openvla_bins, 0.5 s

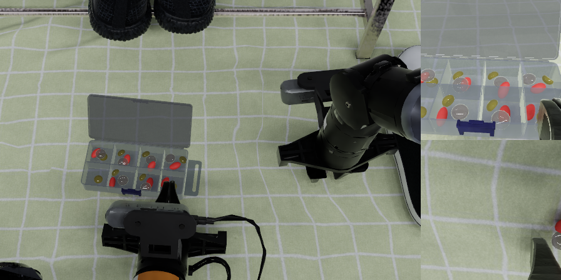R 152 39 756, -2 42 91, 99 -10 7, 24. L -52 67 720, 3 -68 73, 100 7 2, 0. Camera 714, 2 -42 -91

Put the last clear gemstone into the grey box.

128 128 128 128 128 128 63 128 129 128 128 128 128 0
